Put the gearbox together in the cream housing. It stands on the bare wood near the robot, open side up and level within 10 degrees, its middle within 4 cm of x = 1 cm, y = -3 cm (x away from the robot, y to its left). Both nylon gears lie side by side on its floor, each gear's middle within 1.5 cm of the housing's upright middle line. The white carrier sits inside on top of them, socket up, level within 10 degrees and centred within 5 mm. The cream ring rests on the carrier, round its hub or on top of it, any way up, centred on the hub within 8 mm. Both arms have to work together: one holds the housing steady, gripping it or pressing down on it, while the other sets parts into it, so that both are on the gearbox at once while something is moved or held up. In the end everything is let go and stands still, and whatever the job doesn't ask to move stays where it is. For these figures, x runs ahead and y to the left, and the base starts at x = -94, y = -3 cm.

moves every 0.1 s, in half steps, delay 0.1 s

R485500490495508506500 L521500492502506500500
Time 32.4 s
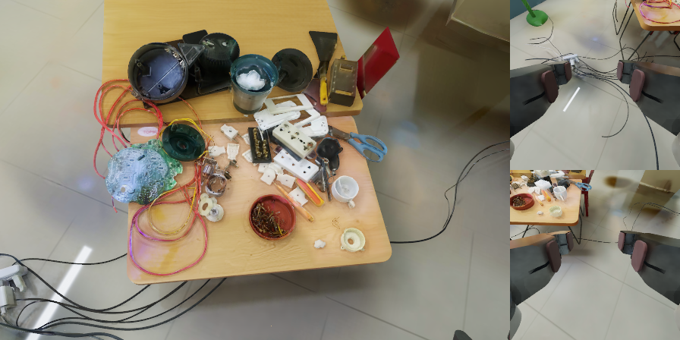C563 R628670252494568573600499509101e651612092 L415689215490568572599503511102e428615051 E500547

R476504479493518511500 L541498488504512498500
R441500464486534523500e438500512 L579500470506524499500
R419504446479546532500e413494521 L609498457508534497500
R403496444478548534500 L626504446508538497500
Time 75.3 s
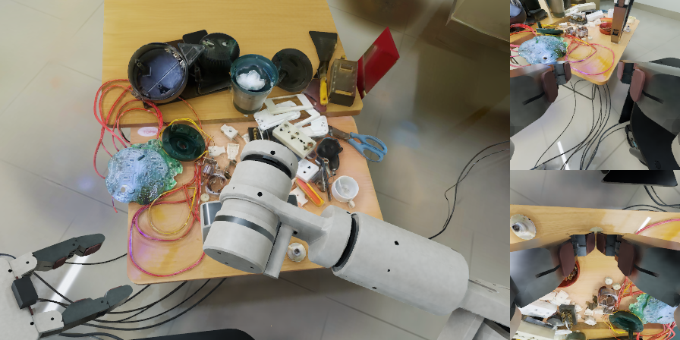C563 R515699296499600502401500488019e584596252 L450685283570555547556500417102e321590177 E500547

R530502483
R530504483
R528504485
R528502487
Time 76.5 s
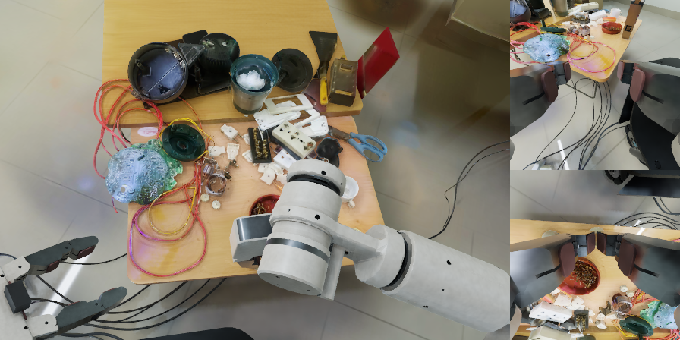C563 R527699292500600501401500486019e597600249 L448685282568555549558500419102e321590173 E500547

R506470501 B500500484
R509458507500498500500 B500500486
R515450512 B500500491
R545456525500484500540e525492507 B500500495
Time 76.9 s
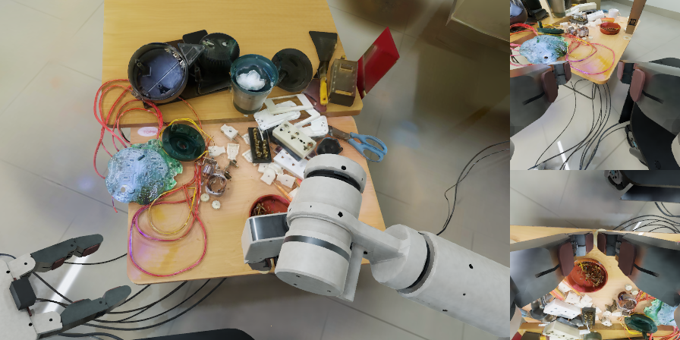C563 R533692290501600500401501487022e602598249 L450685283569555547556500417102e321590176 E500547

R572464538500470500540e547488507
R603476551502462500540
R622484561502454500540
R628490560500456498524
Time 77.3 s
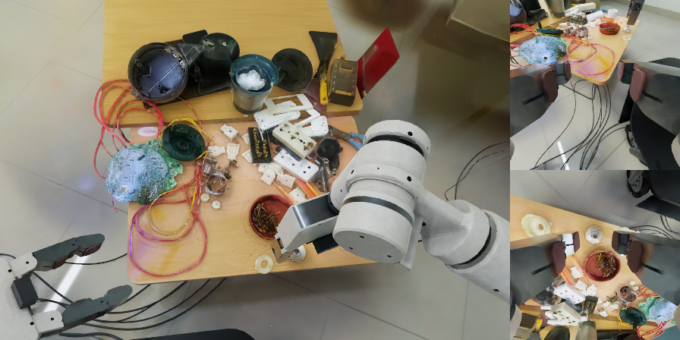C563 R553686300500600501409500458096e613594250 L450685283570555547556500417102e321590177 E500547

R618490559502458498506e571472498
R600496543502468500500e556482488
R582502525500476500500
R554508506500486500500
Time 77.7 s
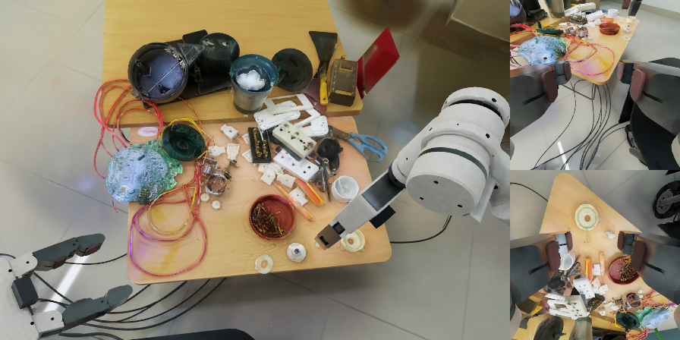C563 R573685309500600501424501435101e627589249 L450685283570555547556500417102e321590177 E500547

R531512493
R515512488
R507508491
R502506496
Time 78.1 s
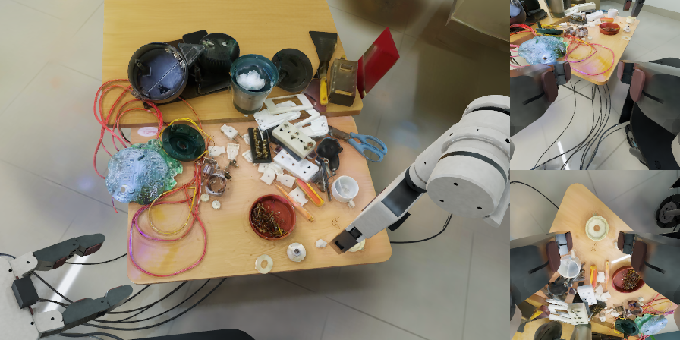C563 R577687307500600501424501435101e631588246 L450685283570555547556500417102e321590177 E500547

R502504496
hold
hold
hold
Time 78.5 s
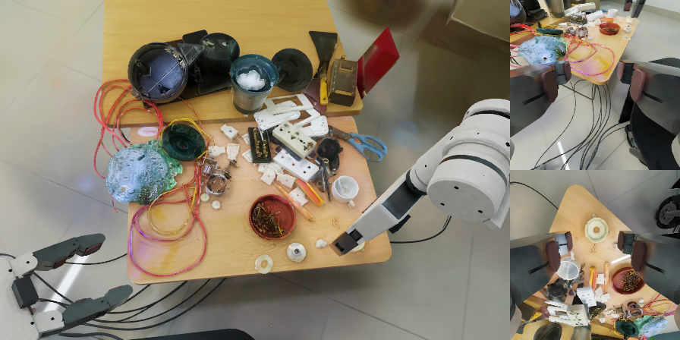C563 R578688307500600501424501435101e632589246 L450685283570555547556500417102e321590177 E500547

hold
R500504498498500500479
R502508496500500500479
R505516494500500500506
R505524488
R507526489
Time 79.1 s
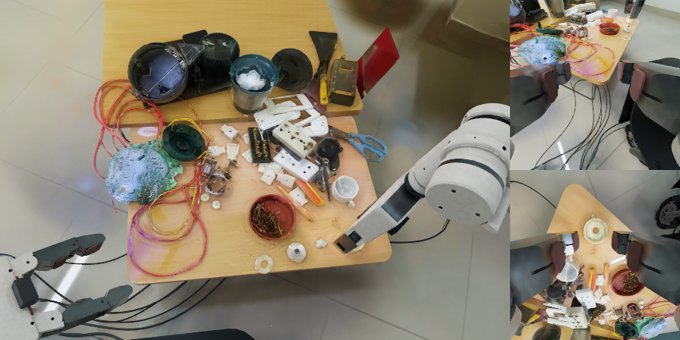C563 R578691306499600501424500435082e632589244 L450685283570555547556500417102e321590177 E500547

R507526489
R505518492
R505510494
R502504498500500498476
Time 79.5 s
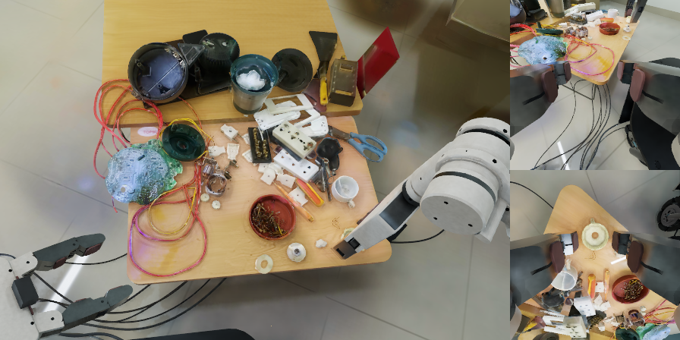C563 R579694305499600501424500435078e633590243 L450685283570555547556500417102e321590177 E500547

R502502500500500498480
hold
hold
hold
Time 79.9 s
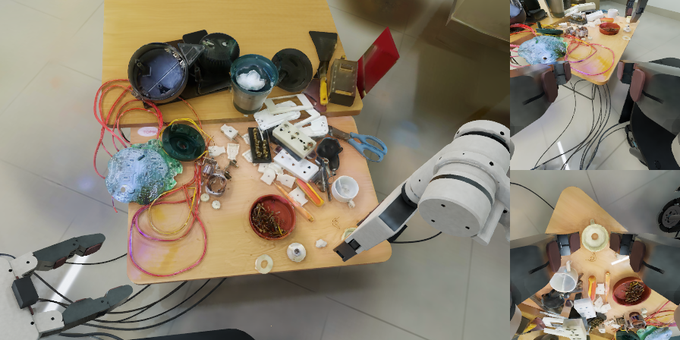C563 R579695304500600501424501434057e633590242 L450685283570555547556500417102e321590177 E500547

hold
R498490500
R496482500
R492466499
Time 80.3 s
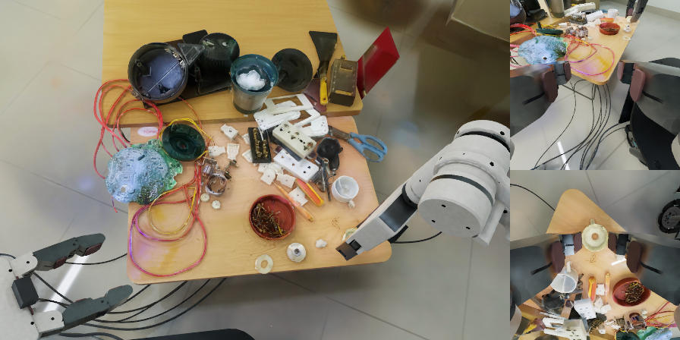C563 R580694304501600501424501434056e632590243 L450685283570555547556500417102e321590177 E500547

R488450499
R462456500e471510511
R436468497e450520515
R394486491
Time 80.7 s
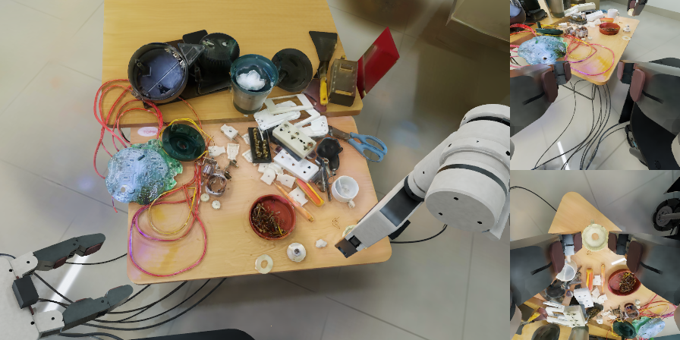C563 R573685303501600500424501435056e626591246 L451685283570555547555500417102e321590177 E500547

R369496488
R363500486
R369500487e392522515
R371500487e388518511
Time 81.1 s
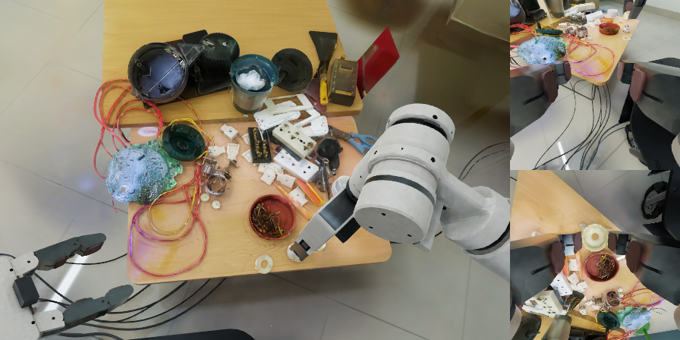C563 R547685301501600501424502435056e607594251 L451685283570555546555500417102e321590178 E500547

R367500484
R365500486
R361500488
R391506487e410496499
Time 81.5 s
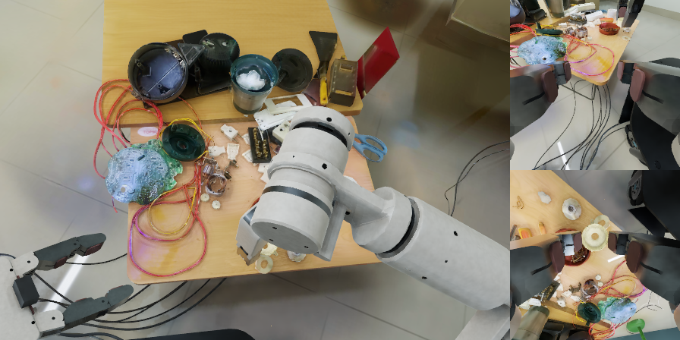C563 R519685298501600501424501435056e587595254 L451685283570555546555500417102e321590178 E500547

R425510488e437498491
R467522489
R495532487
R507534491
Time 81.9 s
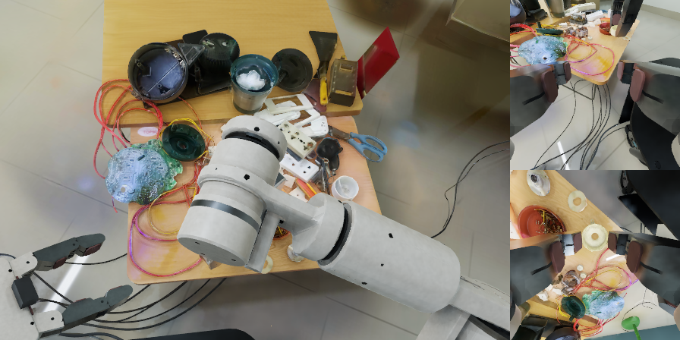C563 R509689296500600501425501434056e577595253 L450685283570555547556500417102e321590177 E500547

R511530491
R509522493
R507516495
R502508498
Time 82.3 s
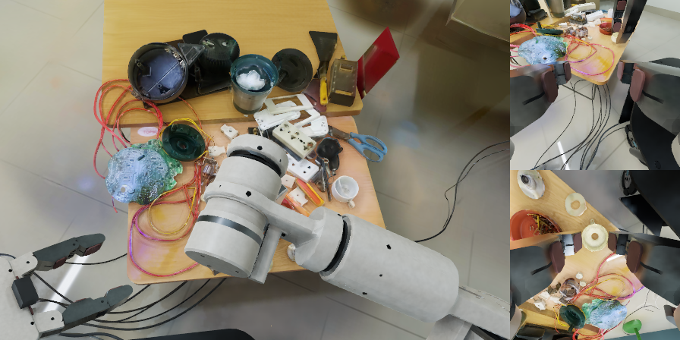C563 R510694295500600501424501435056e578597251 L450685283570555547556500417102e321590177 E500547

R504506498
R502502498500500500522e511496507
R500500498500500500522e511496509
R502498502500500500506
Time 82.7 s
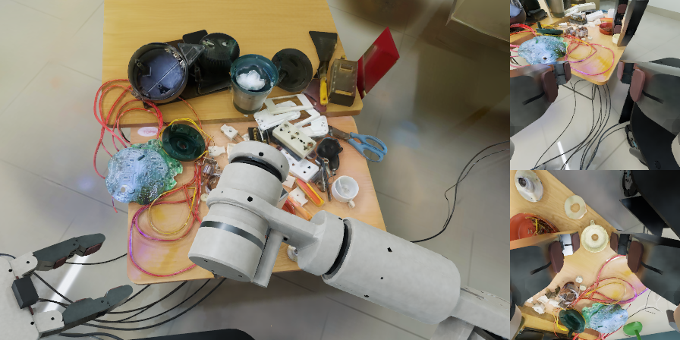C563 R511695294501600501424501434076e579597251 L451685283570555547556500417102e321590177 E500547

hold
R500490502
R500482500
R497466506502498500500
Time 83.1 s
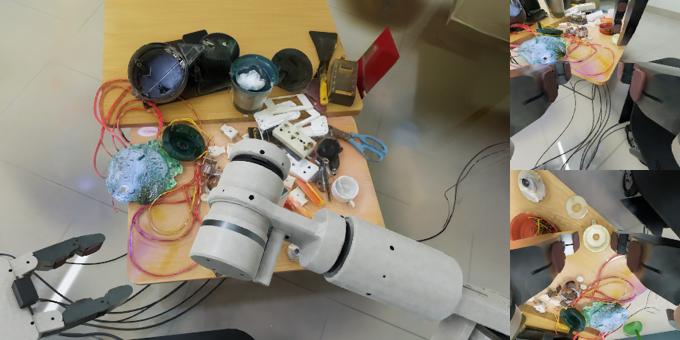C563 R512693294501600501424501435071e579596252 L451685283570555547556500417102e321590177 E500547

R495456510502496500505
R482460536511486493528
R469466561517474488530
R459474582524464484510
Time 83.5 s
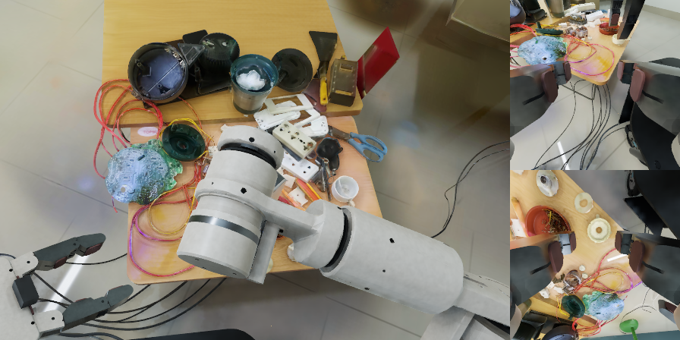C563 R509685301505600508432509427101e574592256 L451685283570555546555500417102e321590177 E500547

R456480598528460483500
R456482596526460483500
R458484592526462483500
R466488581524466484500
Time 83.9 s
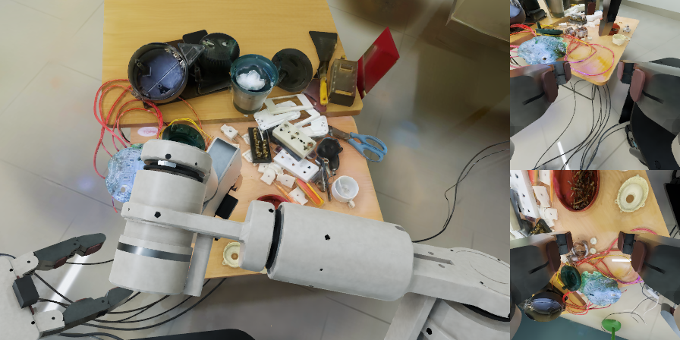C563 R499682321512595530458532415101e564584260 L451685283570555546555500417102e321590178 E500547

R471494569520468486500
R488504541511482491500
R503514514504494496500
R506514501
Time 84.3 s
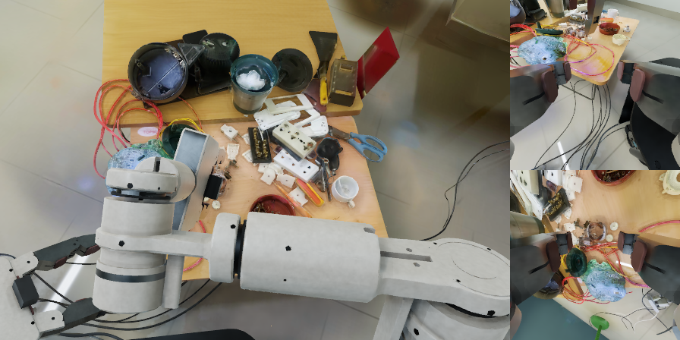C563 R495682331512590541474543413101e560581261 L451685283570555546555500417102e321590177 E500547

R506510497e513494511
R506506497e511490513
R506502503
hold
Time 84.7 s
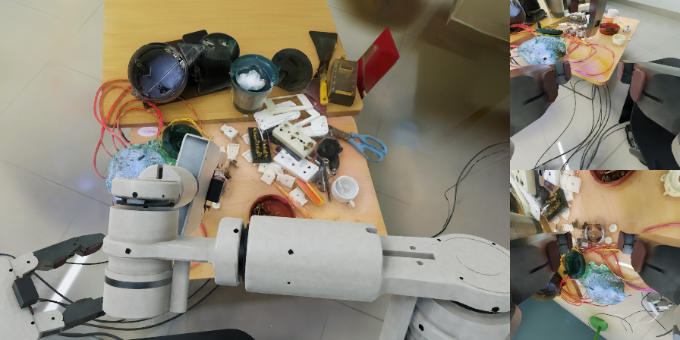C563 R496684330513590541474543413101e561581262 L451685283570555546555500417102e321590177 E500547

hold
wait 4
R501504506502500500460
R503510512502500500460
R506520519500498500507
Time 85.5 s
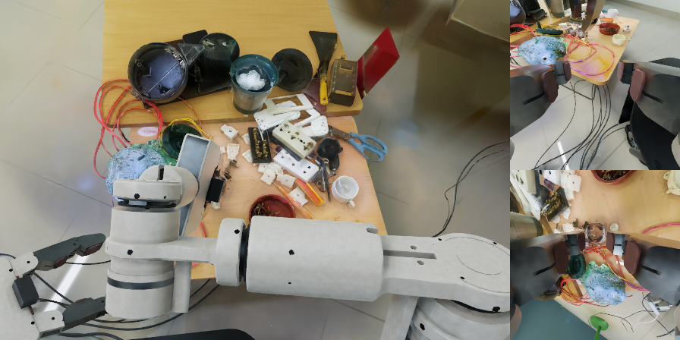C563 R496685331512590542474543414063e561581262 L451685283570555546555500417102e321590177 E500547

R509528525
R508528519
R505524509
R504520502
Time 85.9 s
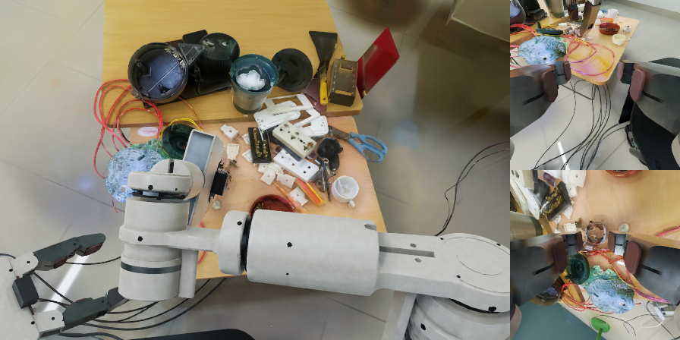C563 R498690336512590542474544414057e561581262 L451685283570555546555500417102e321590177 E500547

R502516500e501494506
R500512500e503492508
R502510500
R504508496
